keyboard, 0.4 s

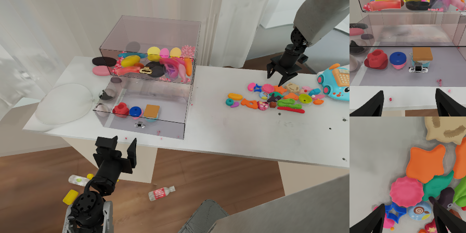R 441 540 564, -2 100 -2, 45 -1 -89, 58. L -159 495 247, 16 25 95, 99 0 -17, 61. Base. Head -45 55. Camera 597, 0 82 57, 100 0 0

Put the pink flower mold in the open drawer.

R> a12 f15 w2 q1 j1
